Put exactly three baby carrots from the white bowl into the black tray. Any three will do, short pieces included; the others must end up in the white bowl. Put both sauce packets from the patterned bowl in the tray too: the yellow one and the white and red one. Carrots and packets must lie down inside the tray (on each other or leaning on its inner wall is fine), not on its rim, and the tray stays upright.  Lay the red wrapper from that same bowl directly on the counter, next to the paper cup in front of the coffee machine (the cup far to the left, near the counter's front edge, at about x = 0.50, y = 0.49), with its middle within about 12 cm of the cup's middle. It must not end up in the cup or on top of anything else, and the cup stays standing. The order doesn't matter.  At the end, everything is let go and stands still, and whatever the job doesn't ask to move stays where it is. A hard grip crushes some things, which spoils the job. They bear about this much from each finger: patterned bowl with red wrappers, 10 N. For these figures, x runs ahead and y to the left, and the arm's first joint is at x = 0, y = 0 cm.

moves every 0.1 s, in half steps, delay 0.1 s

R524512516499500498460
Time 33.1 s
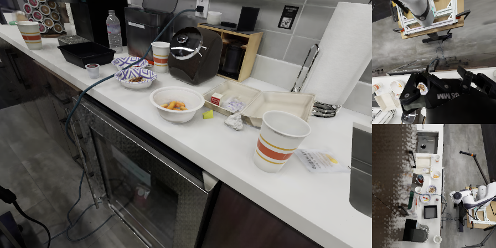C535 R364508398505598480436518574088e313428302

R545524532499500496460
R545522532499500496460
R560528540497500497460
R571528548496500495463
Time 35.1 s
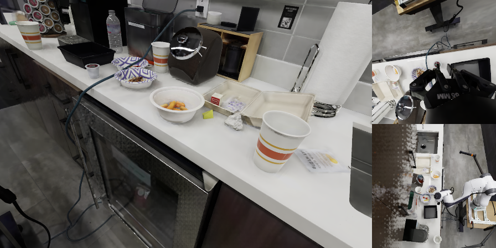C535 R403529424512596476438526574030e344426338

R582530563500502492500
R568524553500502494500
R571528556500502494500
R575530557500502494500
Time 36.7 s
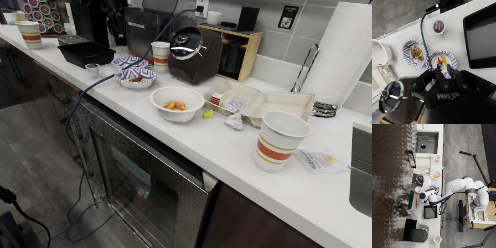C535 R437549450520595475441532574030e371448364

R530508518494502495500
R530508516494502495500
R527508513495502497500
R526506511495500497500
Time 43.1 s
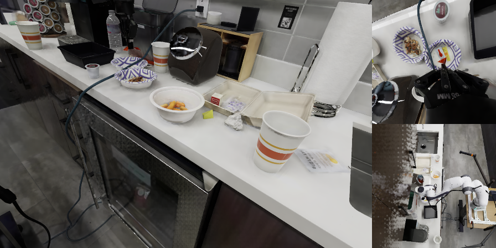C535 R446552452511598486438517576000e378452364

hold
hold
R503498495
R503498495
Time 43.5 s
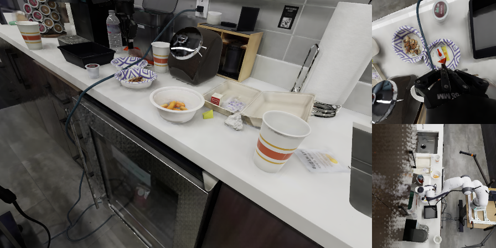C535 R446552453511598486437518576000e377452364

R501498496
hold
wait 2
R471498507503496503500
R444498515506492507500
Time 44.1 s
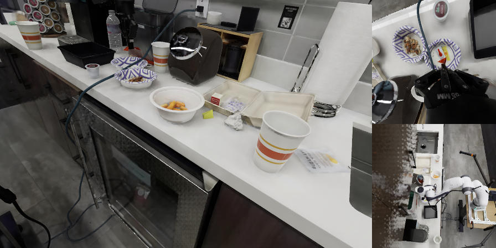C535 R446552453511598486438518576000e377452364

R416498521509488510500
R398496522510484514500
R392494522513484515500
R394494521515484514500
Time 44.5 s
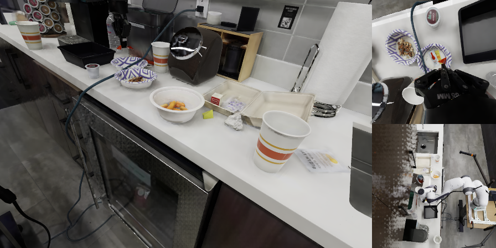C535 R434552457506599488432513572000e375450364

R396496521517484514500
R395498519516484512500
R424498510513488509500
R426498510513488509500
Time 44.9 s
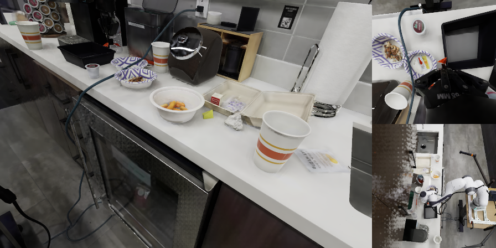C535 R422552461501600493427506568000e372447363

R420496513514488511500
R410496519516486512500
R429496513513490509500
R426496512513490509500
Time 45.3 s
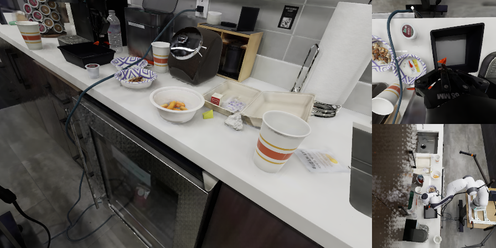C535 R410552464497600496423500564000e369445361

R420494513514488511500
R410494519516486512500
R431494512513490509500
R429494513513490509500
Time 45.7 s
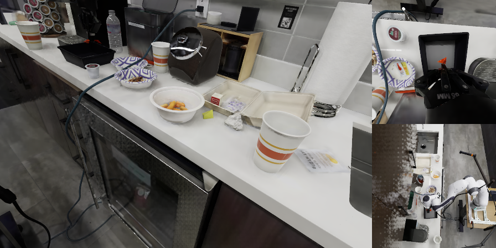C535 R399552467492600500420493559000e367443361

R423494515514490511500
R410496521516488512500
R431496514513490509500
R429496515513490509500
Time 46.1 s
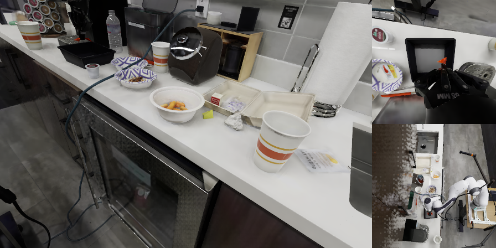C535 R388551470486599503417487555000e366442361

R425496516513490509500
R412496520516488510500
R431496514513490509500
R429498515513490509500
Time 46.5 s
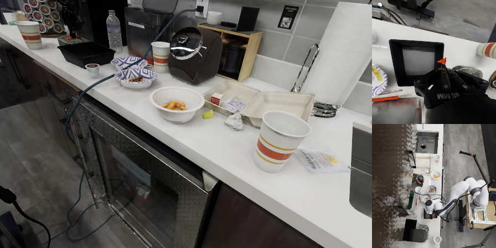C535 R377552472481598505415481549000e364441361

R426502518515490508500
R415506523516488510500
R434504518512492507500
R431510521513492509500
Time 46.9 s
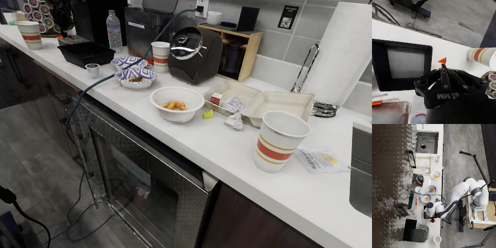C535 R366552475476597508413475543000e363441361

R428516524514490511500
R415522530517488514500
R435520526514492511500
R437532527513494509500
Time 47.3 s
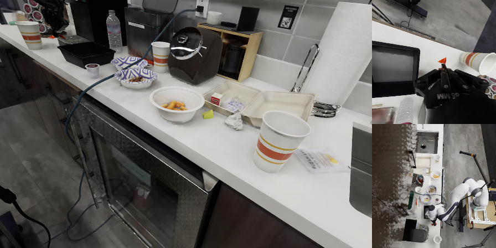C535 R355554477472595510412470537000e362442363

R442540528511496509500
R440546528511496509500
R443544527511496509500
R457542523511498507500
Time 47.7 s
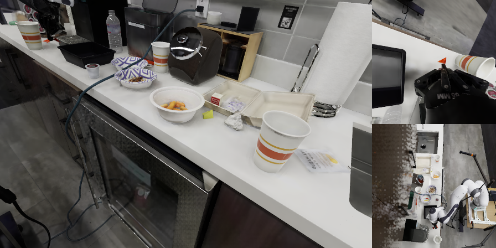C535 R347559479468594511412467533000e363444366

R469536522510500505500
R480530518507500504500
R486526517507502502500
R490522516506502500500
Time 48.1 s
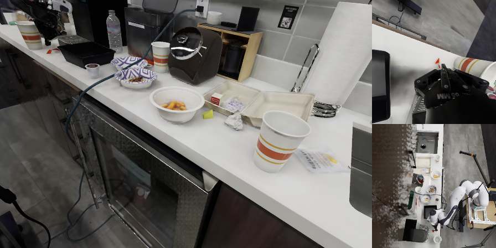C535 R342565481466593511412464532000e364447369

R493520517506502500500
R494520516506502498500
R494520516506502498500
R497518518508502498500
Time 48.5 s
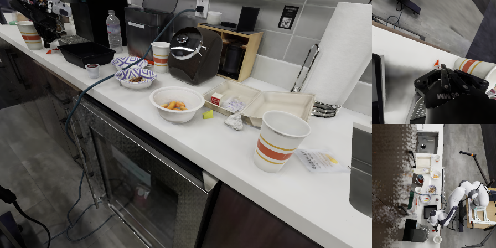C535 R340568481465593511413463532000e364449370

R499514517508502498532
R503508516506502498532
R504506513506502498530
R506502513506502498521
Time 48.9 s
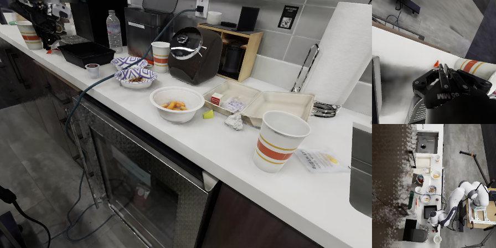C535 R339569482465593512413463531015e365450371

R506502513506502498512
R506502513506502498500
R505502511
R502504508
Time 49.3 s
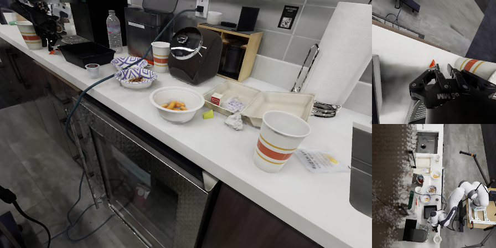C535 R340569483465593513413463531032e365450371

R501502504
hold
hold
hold
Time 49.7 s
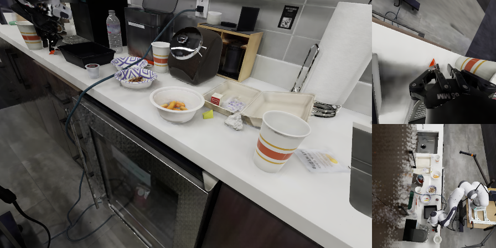C535 R340570483465593515413463531032e365450371

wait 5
R502474499
R506452498
R519446494498490499500
R528448488496480499500
R532456482494474500500
R526470482494478500500
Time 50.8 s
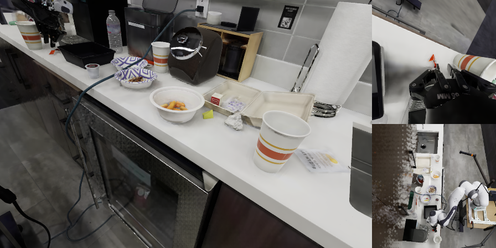C535 R342565485466593514411464528032e365449370

R522480483494480502500
R516484483494480502500
R514486485494480502500
R515486487495480504500
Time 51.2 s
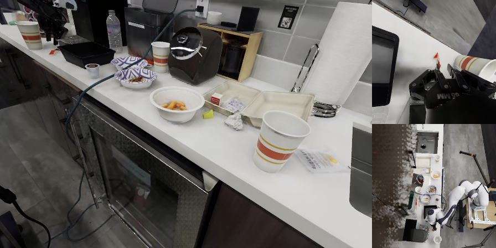C535 R347562484467594510409465521032e365449370

R516488489495482504500
R516490491495482504500
R510494493497484503500
R504496493497488505500
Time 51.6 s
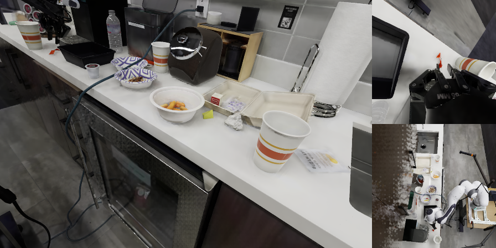C535 R350560483467594507407466514032e366449370

R500498494497492505500
R498498492495492506500
R498496492495494506500
R498496492497494505500
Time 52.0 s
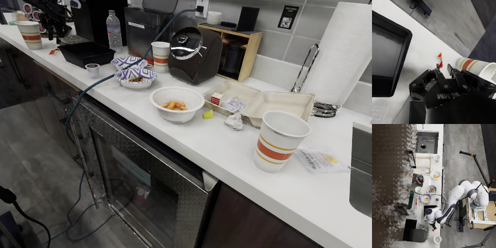C535 R350561483467594506407466513032e367450370

R496496495497496505500
R497498497
hold
hold
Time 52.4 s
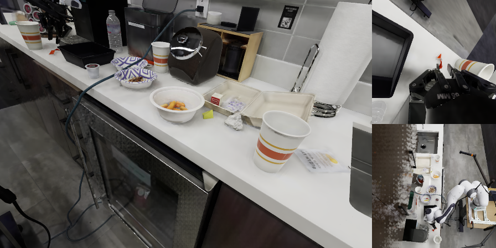C535 R350560482465594504407465511032e367450370

hold
hold
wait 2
R494518502502490506500
R487538506502480514500
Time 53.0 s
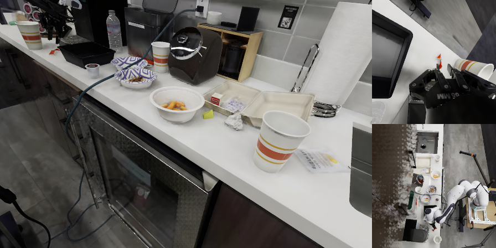C535 R350560482464593503407464511032e368451370

R481550508502482514500
R480556510502490512500
R480548510500496508500
R482536510
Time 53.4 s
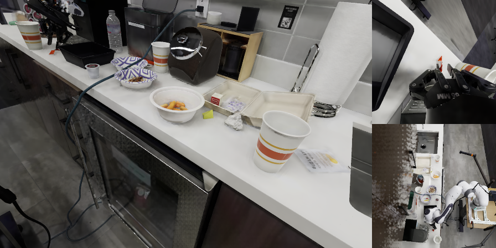C535 R347567481459591500409459504032e371455373

R487522512
R491514513
R489512514505500496479
R488514514505500496479
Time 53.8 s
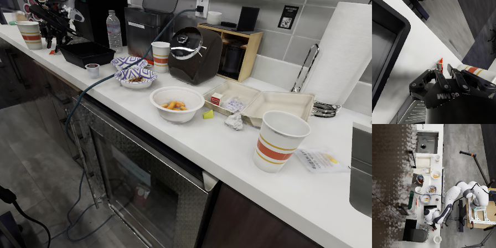C535 R346570481457590499410457504030e372458374

R484514515505502496482
R480512518505502496491
R478510517505502496500
R478508517505502496500
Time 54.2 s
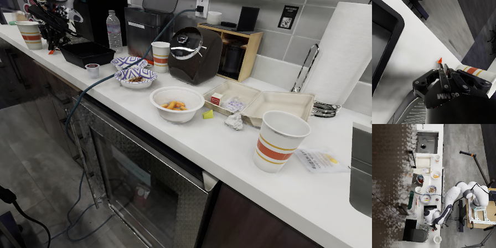C535 R344571482456590499410456503010e372458375

R482508516503504495500
R482508516503504495500
R482508518503506495500
R486508517503506495500
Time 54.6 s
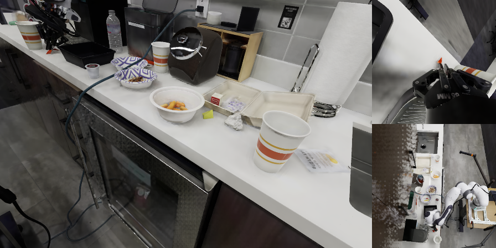C535 R341571482456590498410456501010e371458376

R489508518503506495500
R494504516503506495511
R496502516503506495511
R498502515503506495509
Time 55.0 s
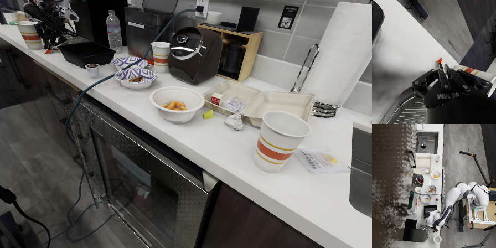C535 R339570483456590498410456501021e370458376

R498502513503506495500
R497504511503506495500
R497504511503506495500
R497504511503506495500
R497504511503506495500
R498506509503506495500
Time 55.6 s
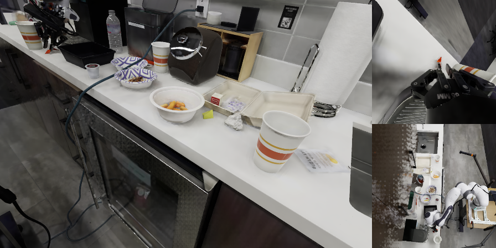C535 R339570483457590499410457502022e370458376

R501506504
R504506499
R507506494
R507504494
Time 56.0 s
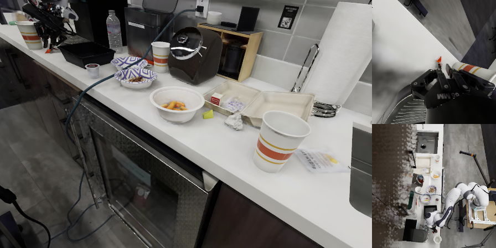C535 R338571485458591501409458503022e369458377

R505500494
R503498495
R501496496
R501496496
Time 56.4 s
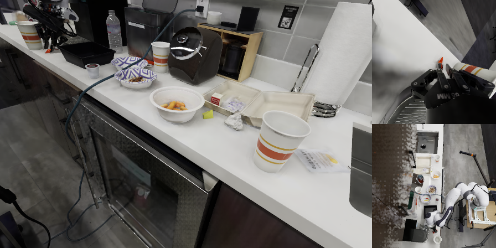C535 R339571485458591501409458504022e369458377

R501496498
R501496498
hold
hold
hold
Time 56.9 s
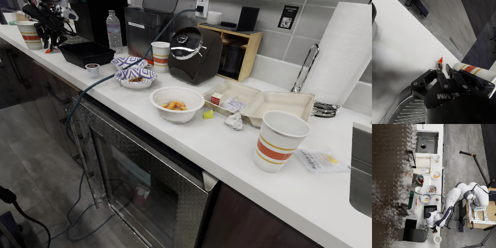C535 R339571484459591501409459503022e369458376

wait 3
R513466500
R527432500
R560408490498502499500
R585394477495504497500
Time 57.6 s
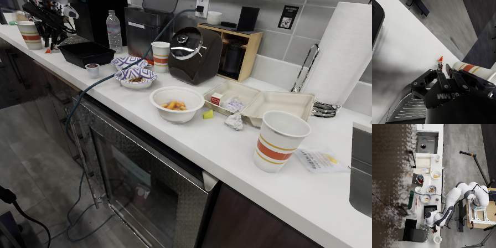C535 R341568485460592502408460503022e369456375

R594410466494508495500
R592432460494508495500
R585454458494510495500
R554476463494506500500
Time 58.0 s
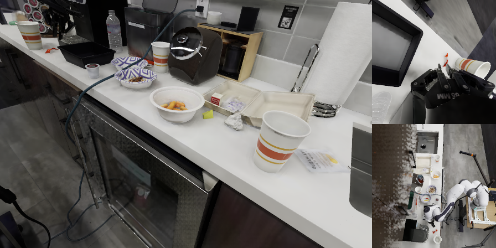C535 R357555482466594504406466508022e368450369

R553486461493506498536
R557490460493506498536
R570488456494508495534
R556488462495506497525
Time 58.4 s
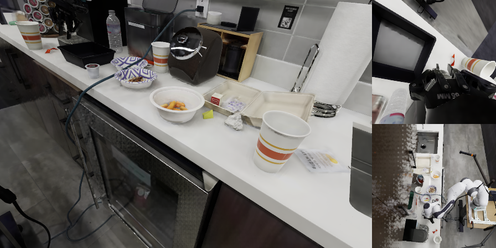C535 R368553478470595504406470513041e368447365

R559490459494504495516
R563494458494504493508
R574498455493506492500
R557498462494504493500
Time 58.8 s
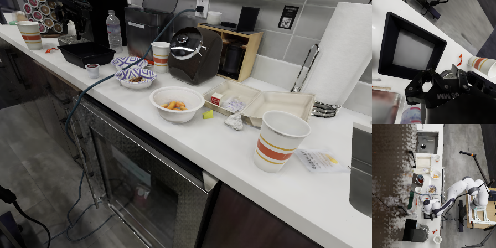C535 R377552474474596505405474518058e368445363

R563500460494504493500
R567500459494504493500
R577500456493506492500
R558500464494504493500
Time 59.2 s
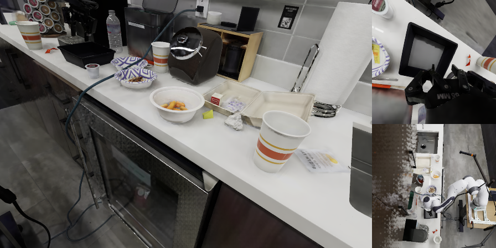C535 R388552470479598504405479522058e369444361

R560502463494504493500
R564502462493506492500
R575502459495508491500
R559502466496506493500
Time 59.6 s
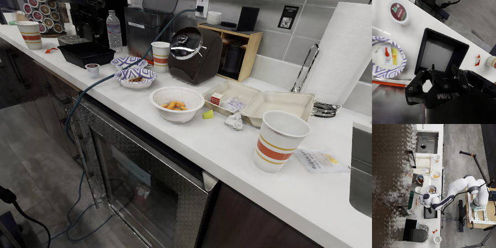C535 R399552465484599503405484526058e370443359

R561502467496506493500
R566504468495506491500
R577506464495508491500
R559504474496508493500
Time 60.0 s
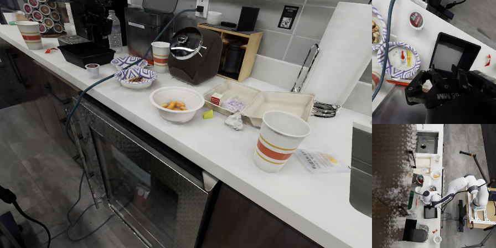C535 R410552460489599502405489530058e370442357

R564504477498508492500
R568504477497510490500
R580504476497510490500
R564504483498508492500
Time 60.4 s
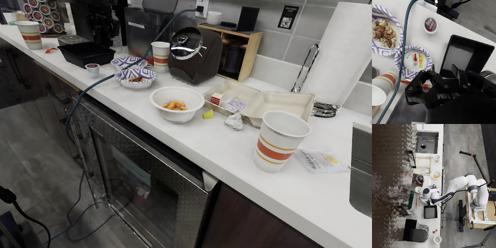C535 R420552455495600501406495534058e371442356

R566516484498506494500
R565526487500506494500
R567534486501506496500
R562538490499506498500
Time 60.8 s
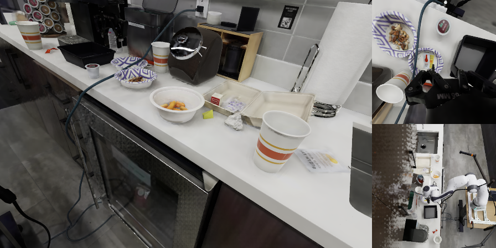C535 R430552451500600500407500538058e372443355

R549546496
R539548505
R530546510
R527544513
